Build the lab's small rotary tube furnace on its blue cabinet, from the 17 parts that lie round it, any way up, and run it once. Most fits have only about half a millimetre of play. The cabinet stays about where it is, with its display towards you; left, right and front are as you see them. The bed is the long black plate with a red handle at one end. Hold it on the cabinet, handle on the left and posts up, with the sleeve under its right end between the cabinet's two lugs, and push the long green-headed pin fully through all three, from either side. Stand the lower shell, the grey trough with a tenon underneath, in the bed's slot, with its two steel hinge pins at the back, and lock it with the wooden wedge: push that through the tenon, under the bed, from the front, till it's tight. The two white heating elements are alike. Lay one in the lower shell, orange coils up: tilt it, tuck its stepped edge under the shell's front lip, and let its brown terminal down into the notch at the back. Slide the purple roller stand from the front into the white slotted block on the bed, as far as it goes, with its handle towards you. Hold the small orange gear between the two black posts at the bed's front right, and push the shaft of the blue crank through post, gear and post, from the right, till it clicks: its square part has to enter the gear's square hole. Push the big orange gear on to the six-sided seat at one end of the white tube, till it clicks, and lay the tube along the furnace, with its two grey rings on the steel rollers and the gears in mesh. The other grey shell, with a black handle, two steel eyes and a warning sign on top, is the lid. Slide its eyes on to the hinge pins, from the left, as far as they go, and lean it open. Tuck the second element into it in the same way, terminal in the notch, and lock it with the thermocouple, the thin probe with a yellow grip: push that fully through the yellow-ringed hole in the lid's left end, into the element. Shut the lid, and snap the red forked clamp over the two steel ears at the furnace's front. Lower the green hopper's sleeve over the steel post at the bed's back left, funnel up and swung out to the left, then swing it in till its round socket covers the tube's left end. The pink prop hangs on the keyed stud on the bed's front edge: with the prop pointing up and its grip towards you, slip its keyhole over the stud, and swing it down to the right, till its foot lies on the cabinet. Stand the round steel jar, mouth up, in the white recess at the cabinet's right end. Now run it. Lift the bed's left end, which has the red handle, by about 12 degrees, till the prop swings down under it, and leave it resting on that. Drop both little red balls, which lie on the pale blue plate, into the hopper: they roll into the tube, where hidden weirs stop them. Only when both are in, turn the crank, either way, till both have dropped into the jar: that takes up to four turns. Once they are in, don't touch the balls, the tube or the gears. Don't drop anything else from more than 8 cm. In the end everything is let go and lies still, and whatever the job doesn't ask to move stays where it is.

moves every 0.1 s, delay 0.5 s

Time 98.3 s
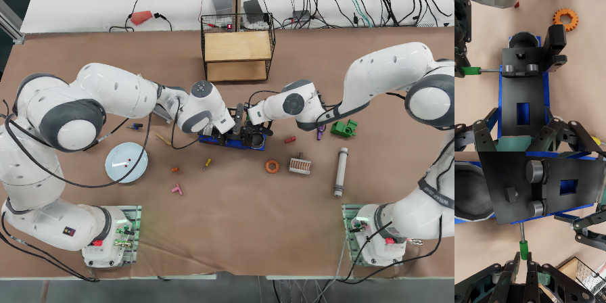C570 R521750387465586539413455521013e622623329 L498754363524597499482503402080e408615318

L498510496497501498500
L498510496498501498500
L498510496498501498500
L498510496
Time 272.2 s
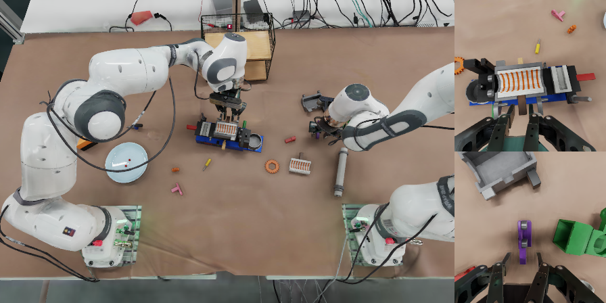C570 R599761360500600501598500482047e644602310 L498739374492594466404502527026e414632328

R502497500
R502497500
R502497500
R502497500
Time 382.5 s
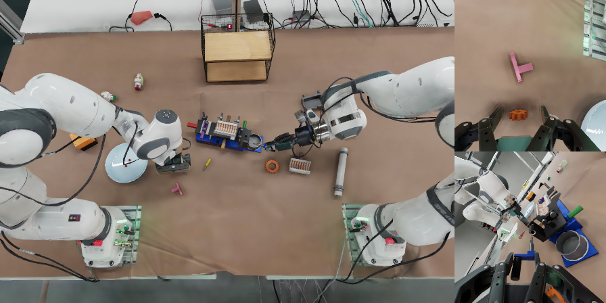C570 R535733337407532484516576563039e623603307 L438761322488596474403483483070e392600305

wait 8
L501499503
L502499504
L502499504
L502499504
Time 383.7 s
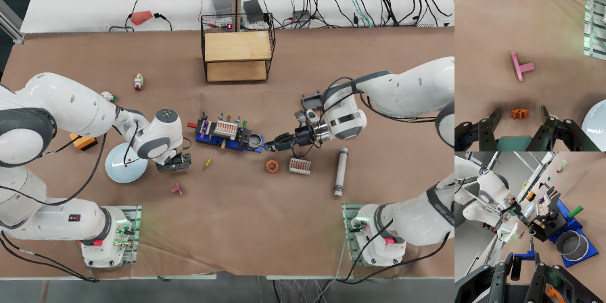C570 R535733337407532484516576563039e623603307 L438761323488596474403483483070e392600306

L501499502
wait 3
L501500501500500500460
L501500501500500500460
L501500501500500500460
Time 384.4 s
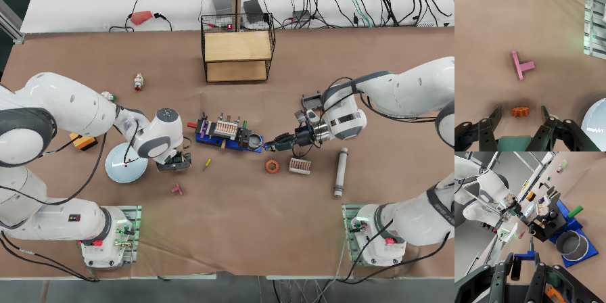C570 R535733337407532484516576563039e623603307 L439761324488596474403483483070e392600306

L499499499499499501460
L497499497499499501461
L497500497499499500471
L498500497499500500471
L498500497499500500471
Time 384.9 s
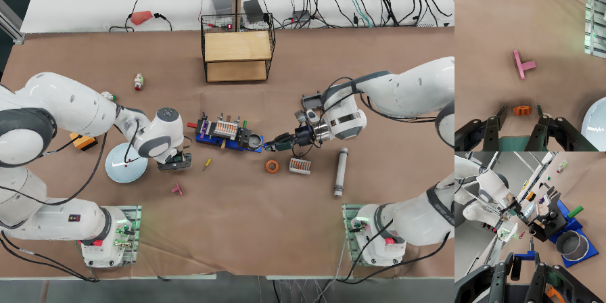C570 R535733337407532484515576563039e623603307 L440761324488596475403483483046e392600305

L498500497
L498500497
L498500497
L498500497
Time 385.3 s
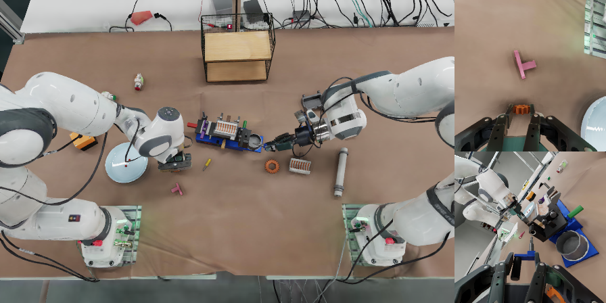C570 R535733337407532484515576563039e623603307 L439760324487596474403482483030e392600305

L498500497
L498500498
L498500498
L498500498
L499500498
L499500498
L499500498
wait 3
L500489499
L500478499
L506466503503495499490
L510456509507489500490
L523451516510483501490
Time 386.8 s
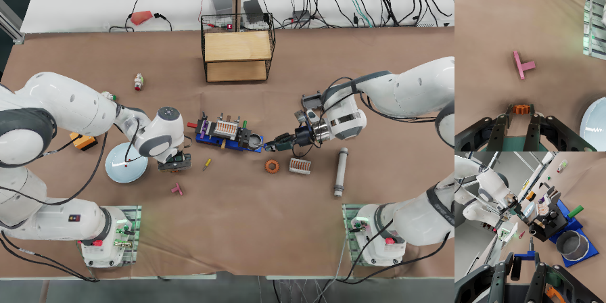C570 R535733337407532484515576563039e623603307 L439760324487596474403482483030e392600305

L534451521512480501490
L541457522512479501490
L546462522510478501490
L547468520508480500490
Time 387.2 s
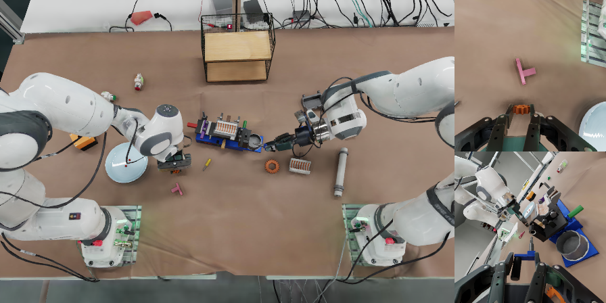C570 R535733337407532484515576563039e623603307 L441756322490595469404483480030e391598302

L550471519506480498490
L551472519505480498490
L551473518504480497490
L553474517504480497490
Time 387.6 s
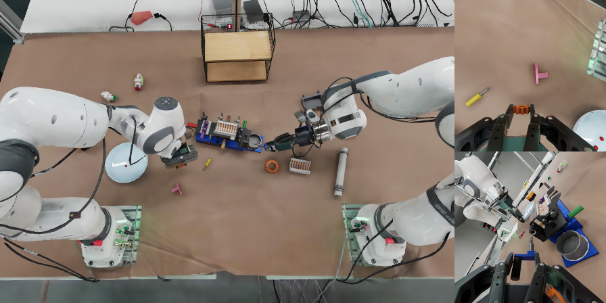C570 R535733337407532484515576563039e623603307 L449745326495597476409485461030e392594289

L555475517503480497490
L555476516502480496490
L556478517502480496490
L556479519502480496490
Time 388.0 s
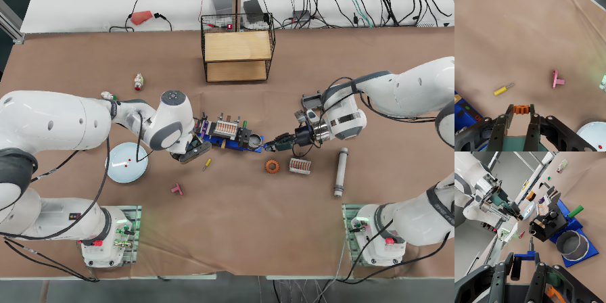C570 R535733337407532484515576563039e623603307 L460738330499598481418489443030e393593286

L555481520502481496490
L556483522502481496490
L556484523501480496490
L555486524501481496490
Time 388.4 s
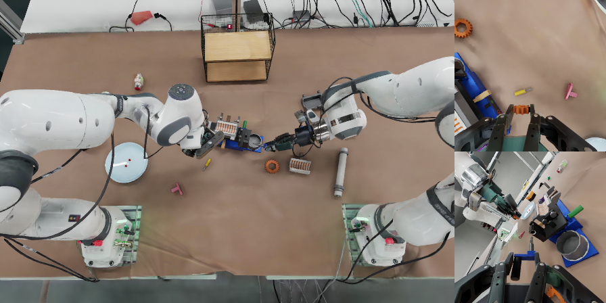C570 R535733337407532484515576563039e623603307 L473731333505599485431493428030e394593286

L557489524501480495490
L555493524501481495490
L552496522502483496490
L544498520502486496490
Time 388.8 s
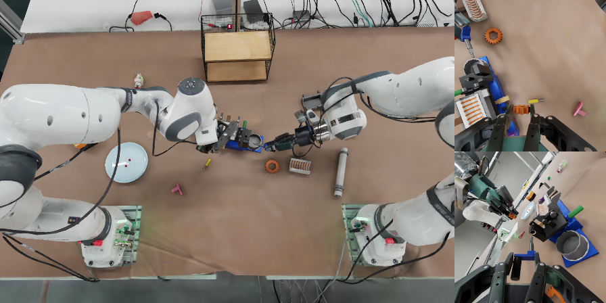C570 R535733337407532484515576563039e623603307 L485725336511599488445496416030e396595290

L537505518502488496490
L531509517502489496490
L526511516502490497490
L524511514502491497490
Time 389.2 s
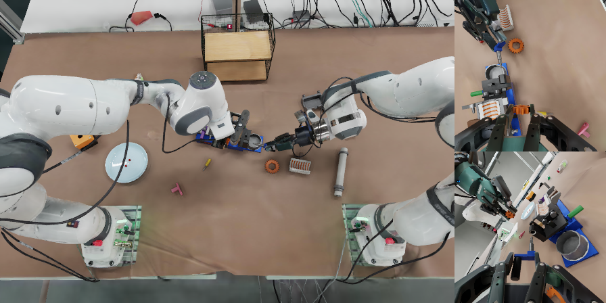C570 R535733337407532484515576563039e623603307 L498721340516598490461497408030e398597295

L521507513502493497490
L519506512503495498490
L516506512503496498490
L515507512503496498490
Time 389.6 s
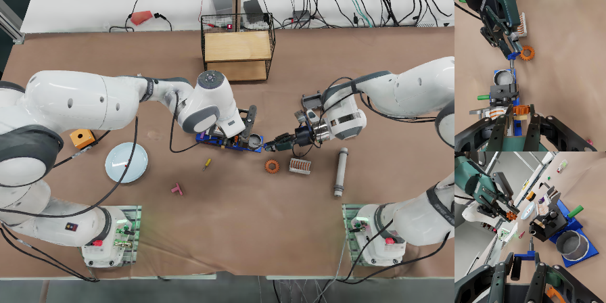C570 R535733337407532484515576563039e623603307 L505723342519598492471497404030e401600299

L515508511503496498490
L515508511503497498490
L515506510503497498490
L514504510503498498490
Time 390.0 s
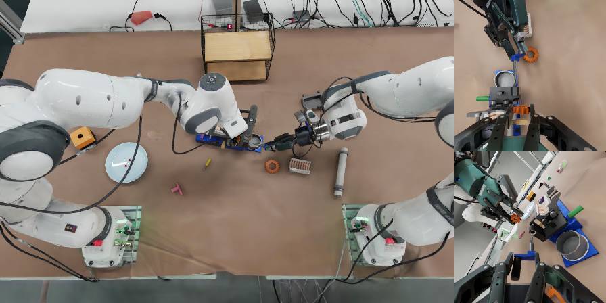C570 R535733337407532484515576563039e623603308 L506725342520598492476497403030e403602302

L514502510504498499490
L513500510504498499490
L514500510504498499490
L514499510503498498490
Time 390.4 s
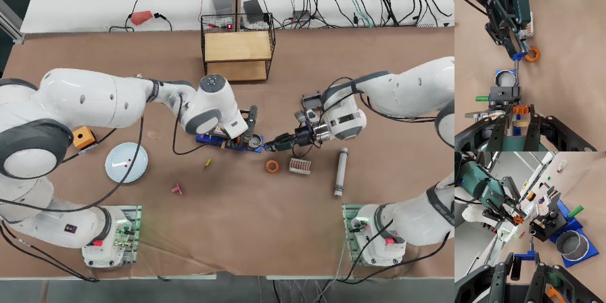C570 R535733337407532484515576563039e623603308 L507727343520598492478497403030e403602303

L512500508502498498490
L509501506
L505502504
L502501502
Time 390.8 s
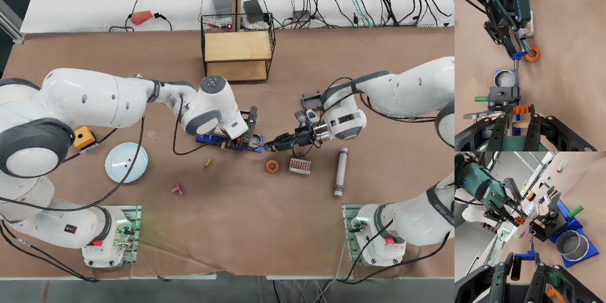C570 R535733337407532484515576563039e623603308 L507728343520598493478497403030e404603304

hold
hold
L499498499
L498498499
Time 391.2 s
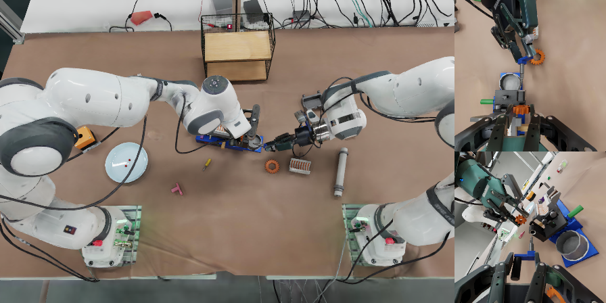C570 R535733337407532484515576563039e623603308 L510728345522597495479500402030e405604304

L498498499
L498498499
L498498499
L498498499
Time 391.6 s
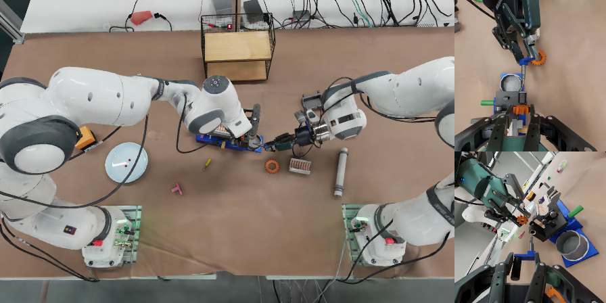C570 R535733337407532484515576563039e623603308 L511729346522597495480500402030e405604305

L498498499
L500501499
L501504499500500499490
L501505499
L500506499
L499508498
L499509498
L499509498
L499510498
L499510498
L499511499
L498510499
L498510499
L498509500
L497509500
